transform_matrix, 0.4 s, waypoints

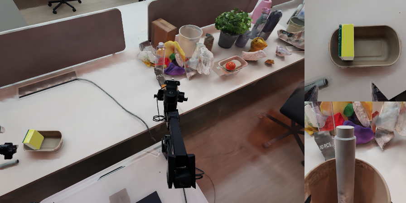R 258 -455 153, 76 -54 -35, -58 -81 -1, 66. L 281 319 194, 53 -25 -81, -44 -90 -1, 56. Camera -202 -86 862, 51 -28 -82, -46 -89 1
right matrix: 0.286 -0.580 0.763 0.258 -0.209 -0.814 -0.541 -0.455 0.935 -0.005 -0.354 0.153; gripper: 0.066
left matrix: 0.730 -0.436 0.527 0.281 -0.358 -0.900 -0.250 0.319 0.583 -0.006 -0.813 0.194; gripper: 0.056

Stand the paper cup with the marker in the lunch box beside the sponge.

right matrix: 0.348 -0.256 0.902 0.273 -0.098 -0.967 -0.237 -0.303 0.932 -0.006 -0.361 0.151; gripper: 0.064
left matrix: 0.730 -0.436 0.527 0.281 -0.358 -0.900 -0.249 0.319 0.583 -0.007 -0.813 0.194
